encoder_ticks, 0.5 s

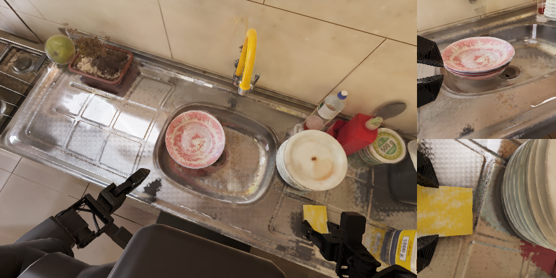R joints -29 -95 82 -130 -81 12 -25, 260 -343 1, 42 13 -90, 29 -96 0, 65. L joints 85 52 7 -145 -74 24 -1, 212 248 79, 78 -25 -58, -50 32 -80, 13. Camera 168 12 822, 29 11 -95, 34 -94 0
1714,962,2982,566,1123,2179,1764,65,3021,2640,2128,401,1208,2324,2037,13

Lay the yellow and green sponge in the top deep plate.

1706,923,2972,532,1108,2189,1770,58,3021,2640,2128,401,1208,2324,2037,14
